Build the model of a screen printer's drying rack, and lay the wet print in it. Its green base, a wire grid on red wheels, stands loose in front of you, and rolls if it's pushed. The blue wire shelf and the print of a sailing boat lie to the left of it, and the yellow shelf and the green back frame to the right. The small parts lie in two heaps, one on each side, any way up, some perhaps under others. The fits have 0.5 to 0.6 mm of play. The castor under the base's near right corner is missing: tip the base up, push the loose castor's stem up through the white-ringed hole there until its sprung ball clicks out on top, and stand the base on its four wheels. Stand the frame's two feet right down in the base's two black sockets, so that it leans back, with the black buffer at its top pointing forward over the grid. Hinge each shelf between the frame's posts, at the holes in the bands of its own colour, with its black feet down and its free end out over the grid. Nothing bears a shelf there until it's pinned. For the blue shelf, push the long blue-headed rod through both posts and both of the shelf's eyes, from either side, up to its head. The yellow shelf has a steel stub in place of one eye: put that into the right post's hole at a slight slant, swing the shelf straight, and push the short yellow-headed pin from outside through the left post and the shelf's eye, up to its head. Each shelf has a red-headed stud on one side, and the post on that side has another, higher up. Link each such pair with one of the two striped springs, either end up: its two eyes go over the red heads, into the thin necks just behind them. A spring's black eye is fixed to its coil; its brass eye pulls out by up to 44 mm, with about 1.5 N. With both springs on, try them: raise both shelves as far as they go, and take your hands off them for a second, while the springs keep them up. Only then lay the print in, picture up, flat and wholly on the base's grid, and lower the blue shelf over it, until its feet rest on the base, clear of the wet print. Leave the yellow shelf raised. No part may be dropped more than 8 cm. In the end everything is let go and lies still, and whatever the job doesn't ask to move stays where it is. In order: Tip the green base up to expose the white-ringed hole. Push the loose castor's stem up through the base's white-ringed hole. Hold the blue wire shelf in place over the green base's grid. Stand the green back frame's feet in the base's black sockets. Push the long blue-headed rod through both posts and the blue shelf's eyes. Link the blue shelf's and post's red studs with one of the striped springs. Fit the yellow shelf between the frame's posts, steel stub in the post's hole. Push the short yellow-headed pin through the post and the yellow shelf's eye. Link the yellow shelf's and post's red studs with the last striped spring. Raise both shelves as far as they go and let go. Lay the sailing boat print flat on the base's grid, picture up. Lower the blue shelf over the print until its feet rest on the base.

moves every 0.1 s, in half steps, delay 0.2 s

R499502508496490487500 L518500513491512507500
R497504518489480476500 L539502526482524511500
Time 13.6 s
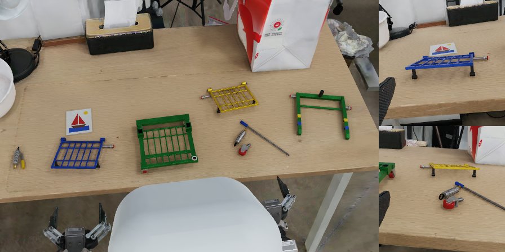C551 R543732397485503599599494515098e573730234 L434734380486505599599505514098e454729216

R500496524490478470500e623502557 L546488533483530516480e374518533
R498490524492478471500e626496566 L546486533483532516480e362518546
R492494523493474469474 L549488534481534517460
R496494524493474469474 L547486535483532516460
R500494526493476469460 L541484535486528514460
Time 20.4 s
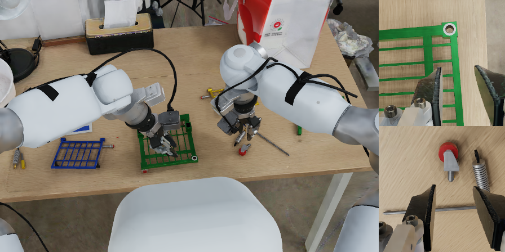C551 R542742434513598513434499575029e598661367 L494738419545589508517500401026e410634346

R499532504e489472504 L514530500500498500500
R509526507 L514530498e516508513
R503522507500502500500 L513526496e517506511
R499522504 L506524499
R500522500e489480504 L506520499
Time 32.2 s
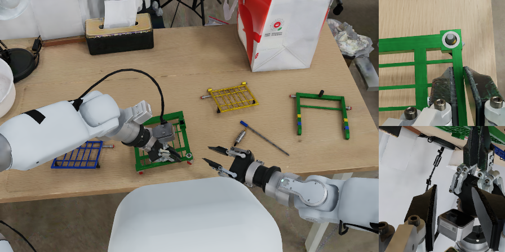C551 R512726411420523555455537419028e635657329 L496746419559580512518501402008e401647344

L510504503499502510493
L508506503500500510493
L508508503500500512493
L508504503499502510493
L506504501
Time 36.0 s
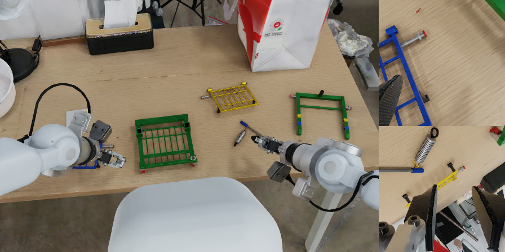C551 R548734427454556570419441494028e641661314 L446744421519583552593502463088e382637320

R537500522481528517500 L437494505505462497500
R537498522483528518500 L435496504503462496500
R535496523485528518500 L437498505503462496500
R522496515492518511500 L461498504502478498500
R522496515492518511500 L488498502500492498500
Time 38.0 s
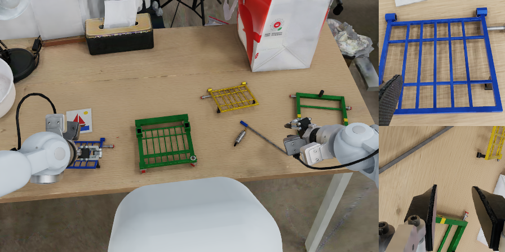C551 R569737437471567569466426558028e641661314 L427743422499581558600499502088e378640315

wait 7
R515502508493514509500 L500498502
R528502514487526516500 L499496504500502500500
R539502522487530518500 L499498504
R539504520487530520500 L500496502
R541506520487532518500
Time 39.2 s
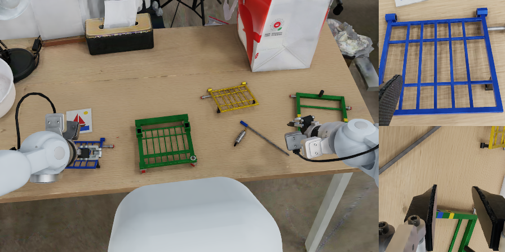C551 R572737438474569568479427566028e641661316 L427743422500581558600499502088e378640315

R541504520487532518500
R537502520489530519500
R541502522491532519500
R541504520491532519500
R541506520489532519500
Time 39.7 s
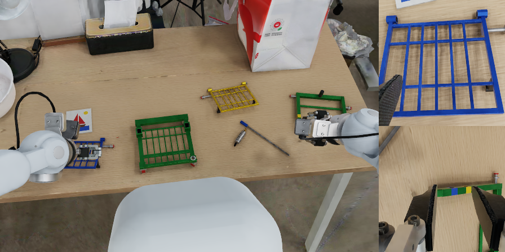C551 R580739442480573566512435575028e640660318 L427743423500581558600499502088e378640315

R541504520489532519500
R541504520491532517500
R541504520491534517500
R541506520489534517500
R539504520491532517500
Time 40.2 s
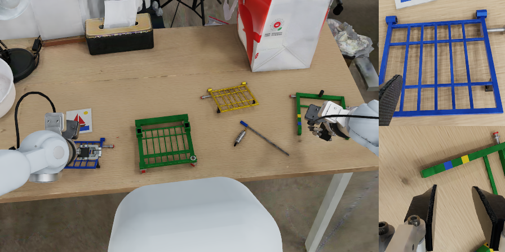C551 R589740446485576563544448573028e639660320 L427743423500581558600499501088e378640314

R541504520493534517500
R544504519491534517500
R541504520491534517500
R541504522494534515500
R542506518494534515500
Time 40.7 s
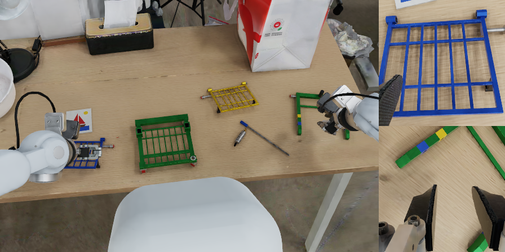C551 R597741450491580560571463560028e638660323 L427743423500581558600499501088e378640314

R542506518492534515500
R544504519492536515500
R547496523494536511500
R547496521494536511500
R545500521494536511500
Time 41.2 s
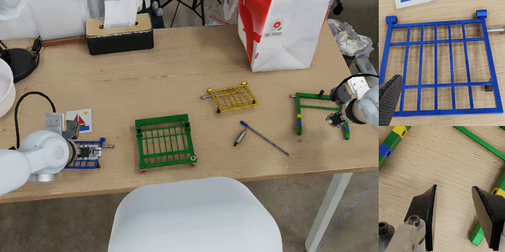C551 R605743454496583556591480537028e635656328 L427743423500581558600499501088e378640314

R545500521494536511500
R542502518495532509500
R540500516497528508500
R532500513497522506500
R521502505497514504500e486478514
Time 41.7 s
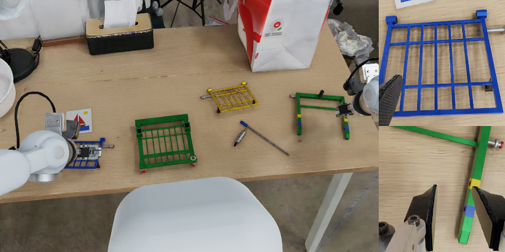C551 R613744458502586551599492511028e631651334 L427743423500581558600499501088e378640314

R517502505498510502500e483474516
R521496509500512502500
R523496512499514504500
R523500510497516504500
R521502507497516504500e481478519
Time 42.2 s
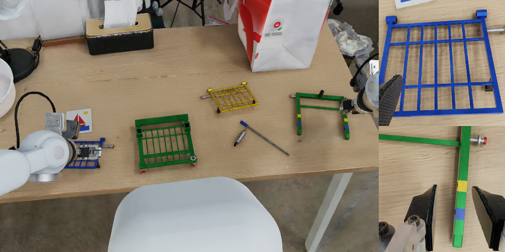C551 R618744460504587549600498496028e628647338 L427743423500581558600499501088e378640314

R515500506500510502500e481472517
R516494504
R510494503
R506496503
R506498501
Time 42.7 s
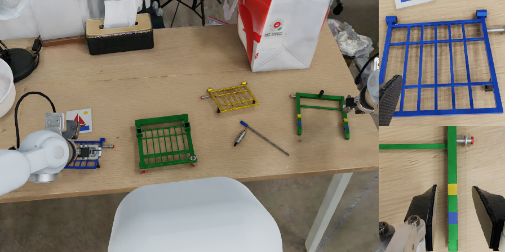C551 R620745461506588547599500488028e625644341 L427743423500581558600499501088e378640315

R506498501
R504498501
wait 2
R504518513 L502518514
R504538525 L502536527500502500500
R500548524498498500500 L502546529
R499542520e465506541 L503540523
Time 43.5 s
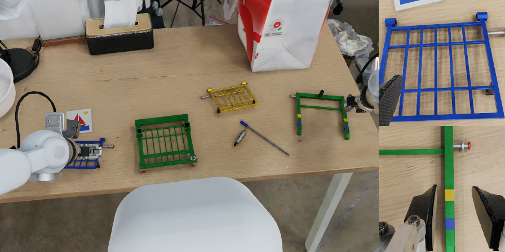C551 R621746463506588548599500487028e624644343 L427744424500581559600499501088e379640316

R500530516e469498534 L504530517
R502526512 L504524515
R500524510 L502520512
R501522508 L502518510500502500500e502518510
R499518508 L502516510e501516508
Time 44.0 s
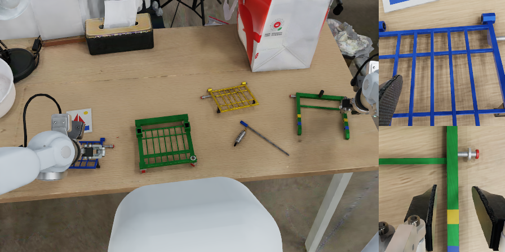C551 R621754468506588547599500488028e618646350 L427752429500581558600499501088e381643322

R497514508e479496519 L501516508
R495516507e477494521 L501514508
R499512504 L503512507
R499508504 L503508507
R500510502 L501508504
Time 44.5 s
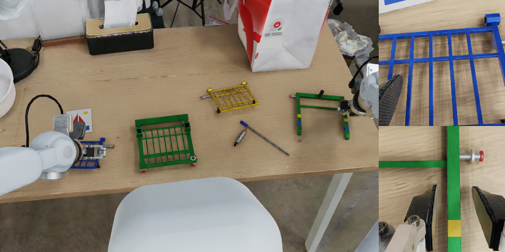C551 R621757469506588547599500488028e614647354 L427755431501581558600499500088e382645324

R498506502500498500472 L502504502500500500460
R496504499500498500472e491496507 L502504500500500500460
R498504500498498500481e491494507 L502502500500500500460
R498504498498498498490 L502502502500500500460
R498504498498500500490 L502502500500500500460
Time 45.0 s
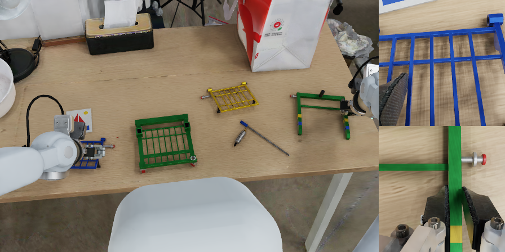C551 R622758470505588548599500488010e613647355 L427755432501581558600499500080e382646325

R496504497500500500490
R498502498
hold
hold
hold
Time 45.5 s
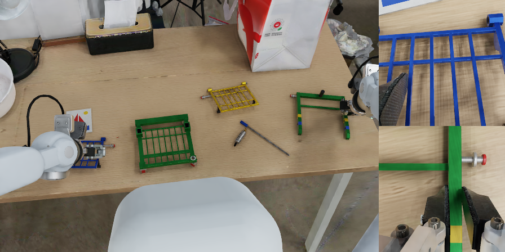C551 R622758470506588548599500489010e613646355 L427755432501581559600499500080e383646325

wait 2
R488478498502500500490 L506480499502502500490
R478452497506498501490 L512458498504504501490
R453442501516498502490 L522446501510506500490
R440444507524498502490 L527446506514508498490
R434462498519496505490 L528460500510508498490
R434464498519496505490 L534462501512510498490
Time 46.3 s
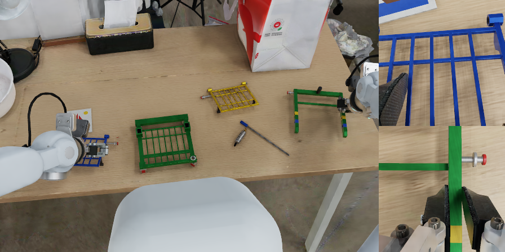C551 R618753469506586551599499489010e615642352 L430751431502580560600499497080e382644323

R433460502522498503490 L542460502517512496490e485512481
R423460500524496504490 L547464497517512496490e485516481
R447470502516496502490 L527480498510506498490
R451470501516498502490 L529480496510508498490
R445460506522498501490e519512481 L539468498517510496490
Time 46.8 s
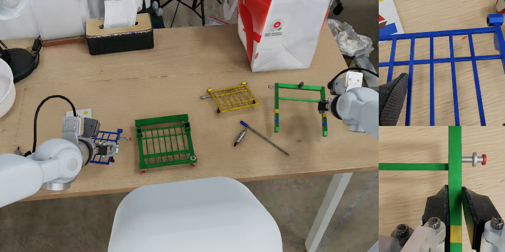C551 R600746467502576565600503493010e621639344 L441742430511572569599498486080e379645319

R431462502520496503490e519514483 L547468495517512496490
R432464498519496505490 L552468494517514496490
R432462498522496503490 L560462493521516497490
R447468500516498502490 L546472493514512498490e493516493
R451468503514498502490 L544474492514512498490e493520495
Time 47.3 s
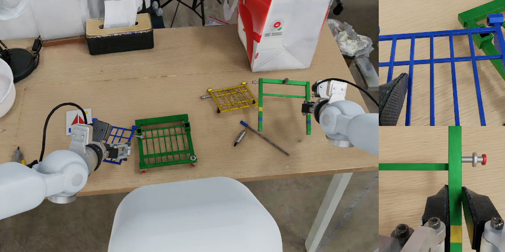C551 R587740466500565576600505496010e624641341 L453736429520561577597498476080e378646318

R449464504518498503490 L549464495519512495490
R453470501514496502490e504510501 L543472494515510496490
R454474499514496502490e504512503 L519488497506506499490
R453468501516498502490 L504494503
R443468500516498502490 L497494504
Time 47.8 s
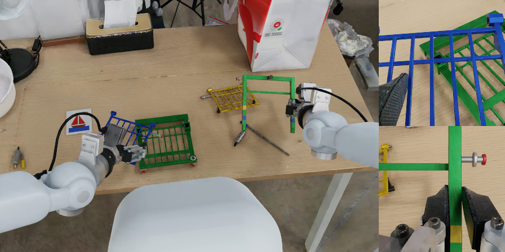C551 R575735465497556583600506499010e624641342 L464730427530551581594500466080e377649318

R441466501518496501490 L495494503
R445468502518496501490 L495494505
R450474498514498502490e494514513 L497494506
R451474501514498502490e494514513 L497494504
R453472501516498502490 L497496504
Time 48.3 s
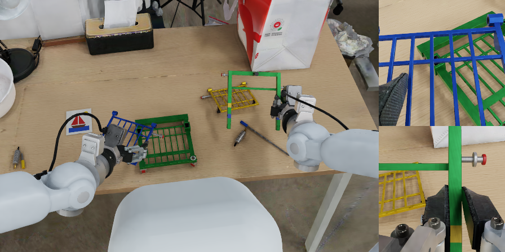C551 R564730464496546589600507502010e622642345 L465730426530551581594500465080e377649318

R456474499514498500490 L498496502
R454474499514496502490
R455474501514496502490
R459478502514498500490
R459478502514498500490e491524517
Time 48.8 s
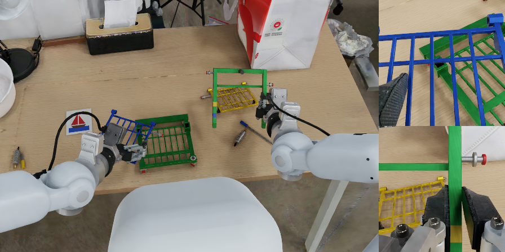C551 R552725462493535593600507505010e618644349 L464729427530550581594500465080e377649317

R457480502512496502490e496530514
R464484501512498504490
R465482501512500502490
R460480500512498502490
R460478500514498502490e496534512
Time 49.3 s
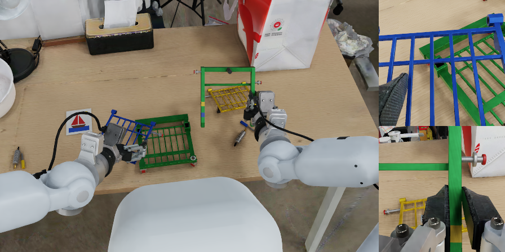C551 R544723461492526596600506507010e615649354 L464729427530550581594500465080e377649317

R464480501512498502490e501544508
R468488499510500503490
R469488501512500502490
R465484503512498502490e490536513
R469486503512498502490e499544506
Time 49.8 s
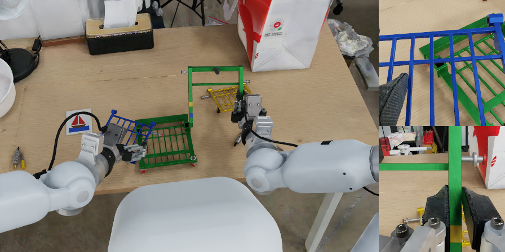C551 R535720460490517598599505509010e612655358 L464729427530550581594500465080e377649317

R475490502512500504490
R475492502510500501490
R467486503510500501490e489538508
R469484503512500502490e493546505
R473492502512500504490
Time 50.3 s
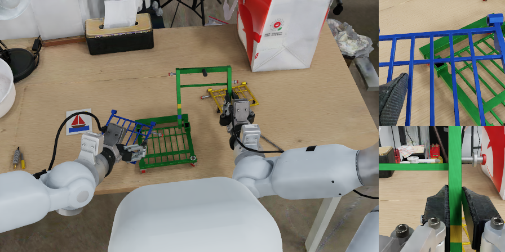C551 R527719459488509599599504512010e609662361 L464729427530550581594500465080e377649317

R473494502510500501490
R469488503510498501490e489540506
R469486503512498502490e492550501
R479496503510502503490
R477500503510502503490
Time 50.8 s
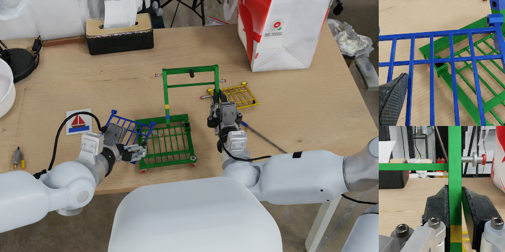C551 R518717458486500599599503514010e605671363 L464729427530550581594500465080e377649317

R471494502512500504490e486548502
R473496502512500502490e490556497
R479504503508500501490
R477502503508500501490
R475494504512500504490e484548496
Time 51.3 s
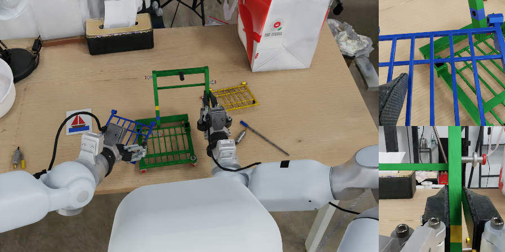C551 R512719457485492599599502515010e602682364 L464729427530550581594500465080e377649317

R473496502512500504490e485560492
R479506503508502503490
R477504503508502501490
R475494502512500502490e481548491
R485494504508500501490e494548483
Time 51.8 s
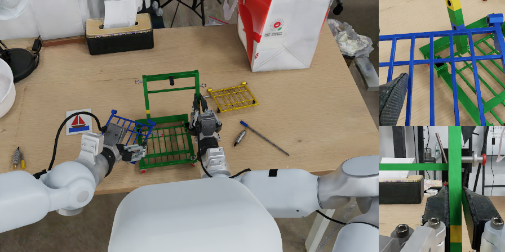C551 R505720457484485598599501516010e598692363 L464729427530550581594500465080e377649317

R495504505504502503490
R491498505506502503490
R485494504508500503490
R493492505e496536483
R497494506e499540480
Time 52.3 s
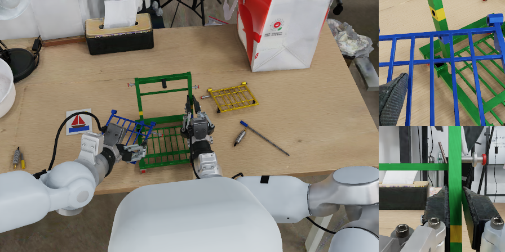C551 R500721456483480596598501517010e594699362 L464729427530550581594500465080e377649317

R499498504504502503490
R493498505506502501490
R489494504508502501490
R495492505e494524489
R501494504e502520488
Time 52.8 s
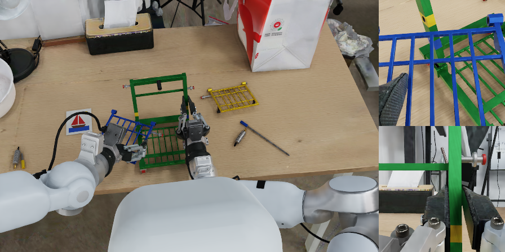C551 R497721456483476596598500518010e593705360 L464729427530550581594500465080e377649317

R509496505
R507492505
R507490507
R507490507
R505492505
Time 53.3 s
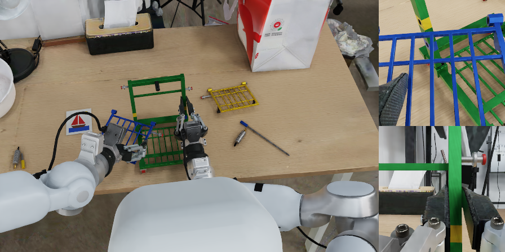C551 R496721456483475595598500518010e592708358 L464729427530550581594500465080e377649317

R502494502
R502496502
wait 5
R502504500498500502490
R504510501
R504512501496500499490
